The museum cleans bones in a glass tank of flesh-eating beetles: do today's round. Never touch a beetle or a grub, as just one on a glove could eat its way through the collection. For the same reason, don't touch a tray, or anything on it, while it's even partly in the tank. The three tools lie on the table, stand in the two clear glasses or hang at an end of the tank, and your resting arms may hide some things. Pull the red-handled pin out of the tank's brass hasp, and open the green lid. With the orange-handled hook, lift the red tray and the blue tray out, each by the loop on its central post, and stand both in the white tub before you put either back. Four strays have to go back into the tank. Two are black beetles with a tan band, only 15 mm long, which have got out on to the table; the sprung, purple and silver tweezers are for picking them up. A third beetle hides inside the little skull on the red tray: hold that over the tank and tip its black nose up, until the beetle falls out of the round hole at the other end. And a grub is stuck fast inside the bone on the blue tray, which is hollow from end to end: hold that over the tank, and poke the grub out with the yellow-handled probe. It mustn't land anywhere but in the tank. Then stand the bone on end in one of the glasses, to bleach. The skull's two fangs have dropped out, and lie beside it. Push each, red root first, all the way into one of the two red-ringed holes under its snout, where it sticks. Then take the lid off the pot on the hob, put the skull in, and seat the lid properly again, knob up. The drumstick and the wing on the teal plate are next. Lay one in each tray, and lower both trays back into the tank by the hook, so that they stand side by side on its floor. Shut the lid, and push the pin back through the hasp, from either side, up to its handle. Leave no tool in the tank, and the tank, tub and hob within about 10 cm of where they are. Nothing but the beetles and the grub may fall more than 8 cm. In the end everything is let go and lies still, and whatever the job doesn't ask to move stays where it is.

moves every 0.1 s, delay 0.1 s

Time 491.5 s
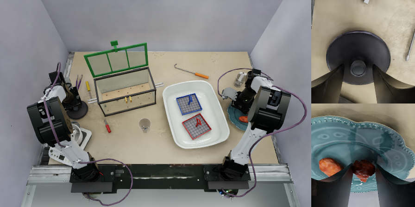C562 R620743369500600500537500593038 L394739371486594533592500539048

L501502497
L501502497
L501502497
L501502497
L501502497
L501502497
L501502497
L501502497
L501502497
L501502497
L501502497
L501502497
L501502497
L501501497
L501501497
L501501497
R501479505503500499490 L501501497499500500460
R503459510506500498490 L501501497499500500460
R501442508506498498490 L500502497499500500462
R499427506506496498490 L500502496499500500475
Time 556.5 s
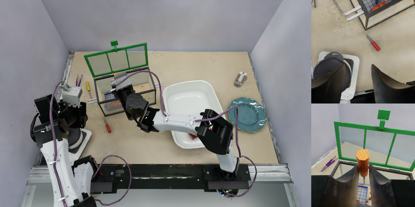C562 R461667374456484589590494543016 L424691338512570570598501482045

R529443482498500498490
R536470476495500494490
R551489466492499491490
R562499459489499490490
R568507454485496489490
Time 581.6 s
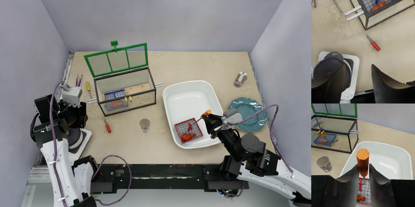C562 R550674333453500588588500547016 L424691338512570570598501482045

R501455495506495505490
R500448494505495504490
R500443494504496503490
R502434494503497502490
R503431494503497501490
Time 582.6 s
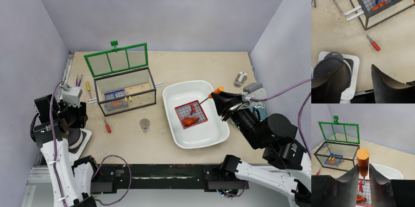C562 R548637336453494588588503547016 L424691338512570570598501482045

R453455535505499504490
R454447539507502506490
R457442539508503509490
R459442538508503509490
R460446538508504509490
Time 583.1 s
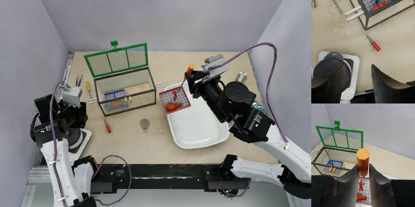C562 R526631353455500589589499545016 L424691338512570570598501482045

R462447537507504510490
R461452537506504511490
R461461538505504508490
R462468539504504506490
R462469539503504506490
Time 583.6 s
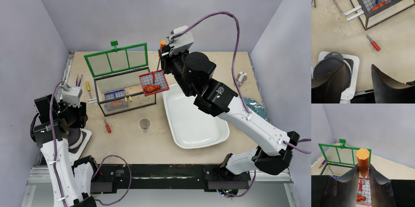C562 R504624370458499591591500542016 L424691338512570570598501482045

R463469539503505506490
R470472533503504506490
R476477527502504504490
R495481511503503505490
R510479500504503506490
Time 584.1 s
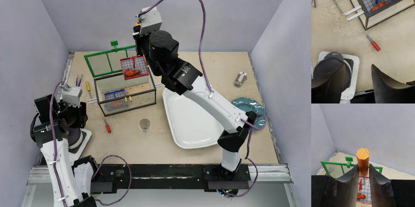C562 R486621385460497592592502540016 L424691338512570570598501482045

R519480492504502506490
R521471490505502507490
R510485492502500503490
R499507495498499498490
R499506495498499498490
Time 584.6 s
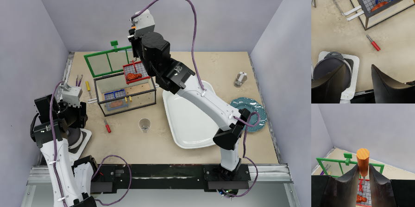C562 R483628388461501592592499539016 L424691338512570570598501482045

R500503495
R502497496
R504493495
R504491495
R504491495
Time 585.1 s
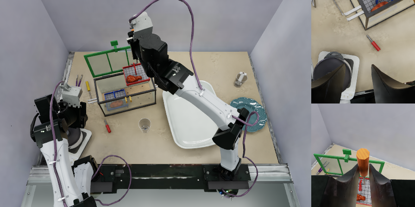C562 R482631389462505592592497539016 L424691338512570570598501482045

R504491495
R504491495
R504491495
R504491495
R504491495
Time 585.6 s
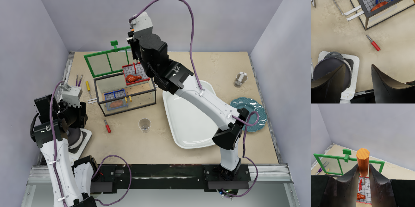C562 R482631389462505592592497539016 L424691338512570570598501482045

R504491495
R504491495
R504491496
R504491496
R504491496
R504491496
R504491496
R504491496
R504491496
R504491495
R504491496
R504491496
R504489495
R504489496
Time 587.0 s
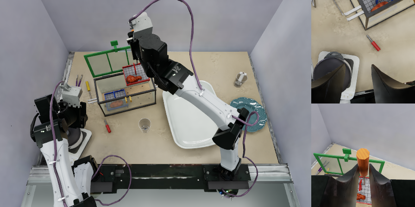C562 R482632389462505592592497539016 L424691338512570570598501482045

R504489496
R504489495
R504489496
R504489496
R504489495
R504489496
R504489496
R504489496
R504489496
R504489496
R504489496
R504489496
R503490496
R503491496
R502493497
R500496498
R499498499
R498500500
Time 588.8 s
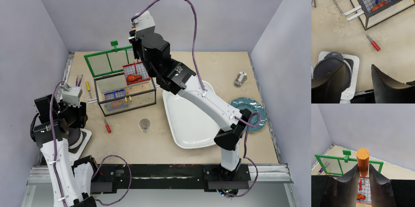C562 R483629388462504592592498539016 L424691338512570570598501482045

hold
R500505503502499500490
R502510505504498500490
R502520505504497500490
R500522506504497501490
R499526507505498502490
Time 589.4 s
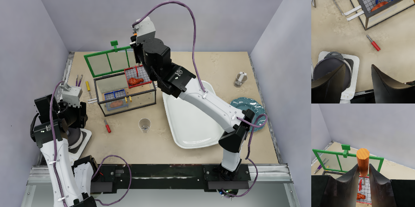C562 R484636387460506592592497540016 L424691338512570570598501482045

R498529507505499503490
R498534506505499503490
R498534506505499503490
R498532506506499504490
R499530506506500504490
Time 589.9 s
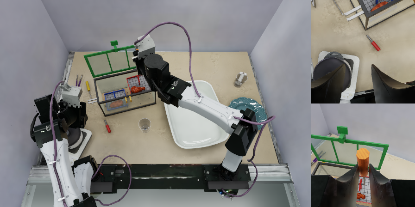C562 R484654387459507591591495541016 L424691338512570570598501482045

R497539508505500503490
R494548510504500501490
R495541510504500501490
R495534509503500501490
R495534509502500498490
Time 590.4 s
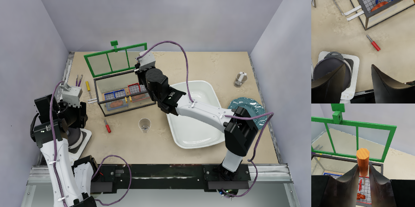C562 R484669387459506591591496541016 L424691338512570570598501482045

R497538508500500496490
R497544508498500494490
R498550508497500492490
R497548509497500492490
R498548509497500492490
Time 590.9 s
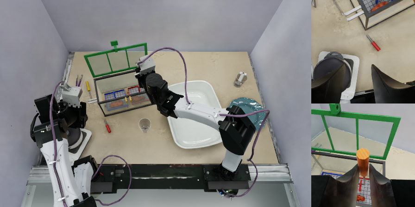C562 R483675388459505591591496541016 L424691338512570570598501482045

R498547509497500492490
R499545509497500492490
R499540508497500492490
R500540508497500492490
R500521503498500497490
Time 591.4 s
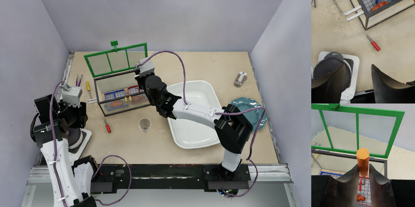C562 R483679388459505591591497541016 L424691338512570570598501482045

R501501499501500502490
hold
R501502500
R502506501
R502511502
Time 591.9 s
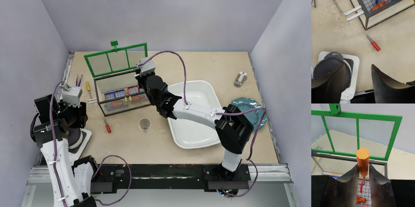C562 R483676388459502591591498541016 L424691338512570570598501482045

R502512502
R502512502
R501512502
R501512502
R501512502
R502512502
R502512502
R501511502
R501511501
R500511501
R500530502496501495490
R499550504493501492490
R499549504493501492490
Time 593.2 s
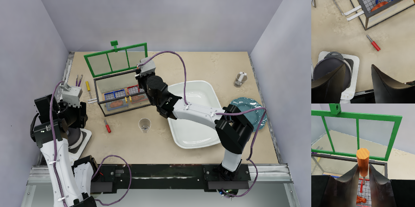C562 R483677388459502591591498541016 L424691338512570570598501482045

R499545505494501492490
R499519503497501496490
R501496501501500500490
R501496501
R502497502
R501498502
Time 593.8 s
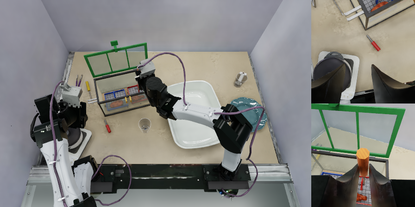C562 R483679388459503591591499541016 L424691338512570570598501482045

R501501502
R500502502
R500502502
R500502502
R501502502
R501502502
R501502502
R500502502
R500503502
R500502501
R510511504498500495490
R520520508497500491490
R525516509498500493490
R528513510499500494490
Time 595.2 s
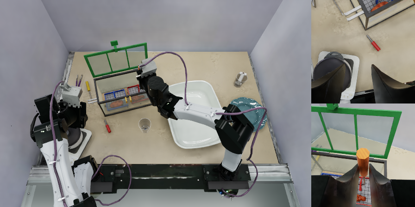C562 R485679389459503591591499541016 L424691338512570570598501482045

R522510508499499495490
R517509505499498496490
R508502502500498498490
R500498499500498500490
R497500498
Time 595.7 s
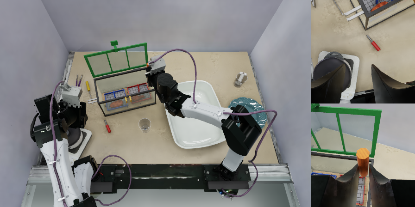C562 R493678392461503592592498539016 L424691338512570570598501482045

R496502499
R498503500
R498503500
R498503500
R498503500
R498503500
R498503500
R499503501
R499503501
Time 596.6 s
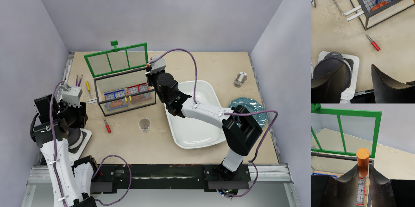C562 R493678392460503592592498540016 L424691338512570570598501482045

R500503501
R499503500
R500503501
R498492503
R497481506499501499490
R497463505
R498451503
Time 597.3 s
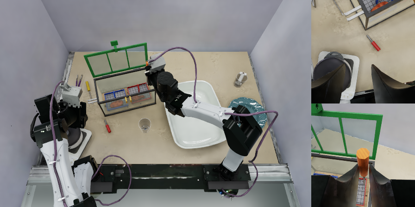C562 R492674392459502591591499541016 L424691338512570570598501482045

R505451505498500494490
R511454507497499490490
R516479518493496483490 L503502506502498501500
R520505528490495476490 L506503511505495501500
R530527538486492469490 L512495528513492502500
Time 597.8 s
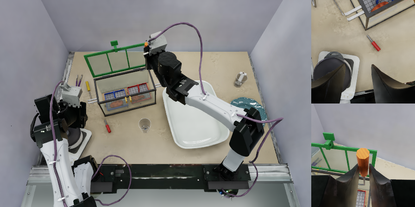C562 R493650396458500591591497542016 L424691338512570570598501482045

R533542545483489463490 L516485543521488502500
R540559546480486458490 L519472561529483502500
R546570543479483455490 L519464573534478500500
R550583532478482455490 L517459577537475499500
R551591523478481456490 L514456577538473498500
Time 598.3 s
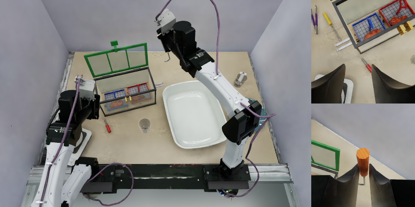C562 R511653415456525586582471550016 L437688353509553584598508485045

R551604512477480458490 L511456572538475499500
R552611506476480460490 L510453565538477500500
R552599508480481463490 L509442559539478498505
R553587511483482465490 L512432556540480496505
R556586512484483464490 L513437552538482496505
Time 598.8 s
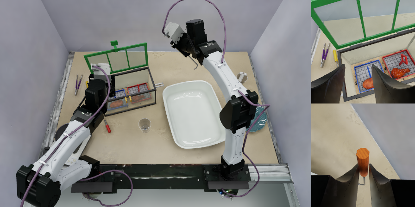C562 R532681423462560570554453569016 L446680378491522597599513507047

R560583513484484463490 L513439549536483496500
R561581512485484464490 L514439544535485496500
R562581511484484464490 L513441540533486495500
R563582509484484464490 L509447529528488495500
R564581508483484463490 L505454520524490495500
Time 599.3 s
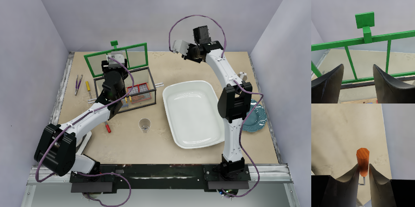C562 R552707429477580555523449583016 L454671398477492597597510523050

R563579506484484464490 L500462507517493496500
R562575505484485465490 L498469500513495496500
R554564506487487470490 L501476498509498496500
R546552508490489474490 L505480499507501495500
R535548500490491480490 L506484500506501496500
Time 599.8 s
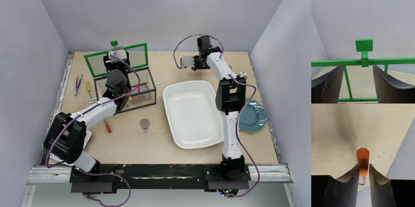C562 R572731434500591542493458590016 L455664402471479593595504530050

R527547493489493484490 L506487500504501497500
R519546491491496488490 L505488500504501497500
R515549489491498491490 L505489500503501498500
R513550487491499493490 L504490500503501498500
R511548487492499494490 L504490500503501498500
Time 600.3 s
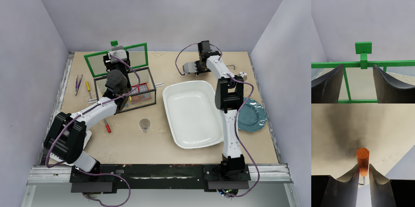C562 R578741436509591540482462591016 L455663402471478593595503530050

R504520493497500497490 L505490500503501498500
R496496498502501500490 L505490500503501498500
R496493497 L504490500503501498500
R497494495 L504490500503501498500
R499496494 L504490500503501498500
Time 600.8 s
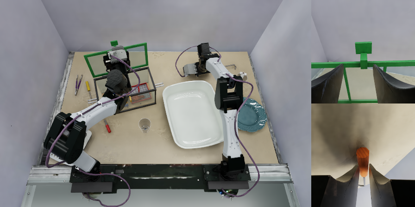C562 R579742437511590543481459589016 L455663402471478593595503530050

R500498493 L504490500503501498500
R500499492 L505490500503501498500
R500500492 L504491500503501498500
R500499492 L504493500502501498500
R500499492 L502496500
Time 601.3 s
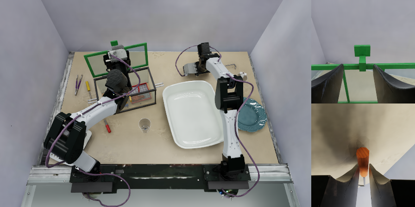C562 R579742437511589544481458589016 L456662402471476593595501530050

R500499492 L502497500
R500499492 L502497500
R500499492 L502497500
R500499492 L502497500
R500499492 L502498500
R500499492
R500500494
R500501494
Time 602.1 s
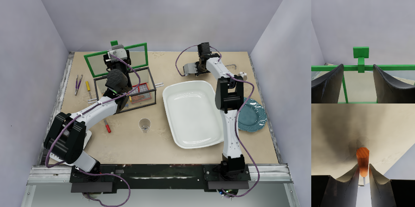C562 R579741437511589544482458589016 L456661402472476593596500529050

R499503495
R499503495
R500503495
R499503495
R499503495
R499503495
R500503495
R499503495
R501507490495500498505
R502511485492500498500
R502511485492500498518
R501510487493500498518
